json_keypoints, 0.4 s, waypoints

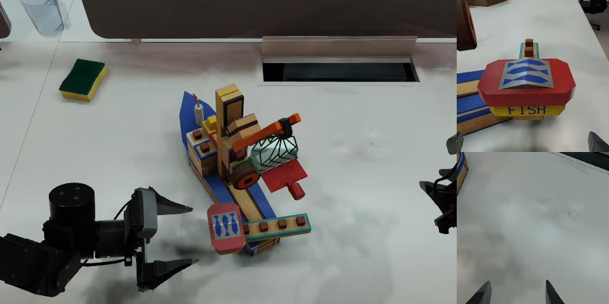R 323 -306 189, 65 40 -65, 53 -84 1, 39. L 276 65 80, 18 -96 -22, -98 -18 -1, 88. Camera -3 -8 719, 57 2 -82, 3 -100 0
{"right": {"points": [245.8, -354.2, 267.0, 307.7, -281.1, 189.0, 339.1, -330.7, 189.5]}, "left": {"points": [254.4, 180.4, 106.3, 223.1, 55.4, 79.7, 329.1, 75.1, 80.7]}}

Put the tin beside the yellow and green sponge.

{"right": {"points": [245.9, -354.0, 266.9, 307.4, -280.3, 188.9, 339.6, -331.0, 189.5]}, "left": {"points": [264.1, 134.1, 95.1, 232.7, 8.9, 68.4, 339.4, 29.2, 69.3]}}
